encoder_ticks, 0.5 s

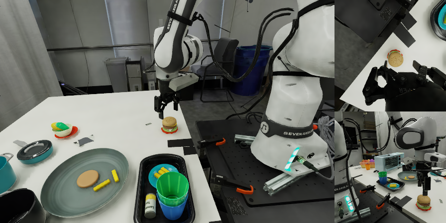R joints -14 6 -22 -154 9 160 4, 323 -248 91, -1 1 -100, 74 68 0, 88. Camera 365 380 449, -5 -88 -48, -100 8 -4
1888,2120,1799,294,2145,3863,2094,88

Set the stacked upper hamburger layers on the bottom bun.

1868,2162,1816,304,2202,3900,2018,87
